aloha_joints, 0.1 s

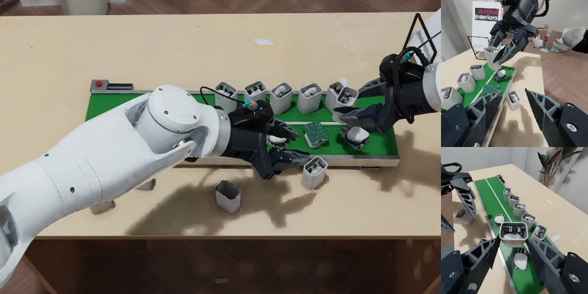R joints -30 -49 31 -52 28 17 61, 598 -192 146, 34 64 -69, 88 -47 0, 42. L joints 31 -64 -11 -71 -51 15 -30, 513 -97 133, 23 -84 -50, -96 -28 3, 42. Camera 3 -3 869, 57 4 -82, 4 -100 -2
[0.538, -1.112, -0.188, -1.240, -0.887, 0.254, -0.523, 0.52, -0.521, -0.855, 0.544, -0.903, 0.485, 0.293, 1.057, 0.52]

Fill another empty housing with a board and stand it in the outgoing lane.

[0.577, -1.139, -0.195, -1.288, -0.906, 0.333, -0.371, 0.54, -0.488, -0.902, 0.557, -0.787, 0.487, 0.327, 1.015, 0.00]
